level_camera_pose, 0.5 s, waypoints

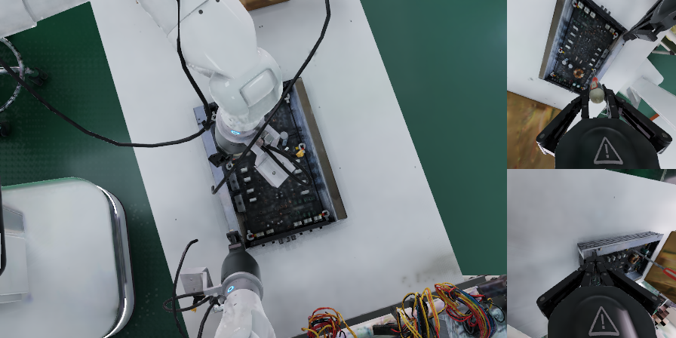R -30 1289 69, -5 91 41, -26 -41 87, 0. L -36 1143 231, -7 100 0, -67 -4 -74, 28. Camera 1354, 0 99 17, 100 0 0
R492822267495591541474459587000 L491786308493600500433496426028

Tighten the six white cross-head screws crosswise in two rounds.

R492823267495591541474459588000 L490787308493600500403493475000
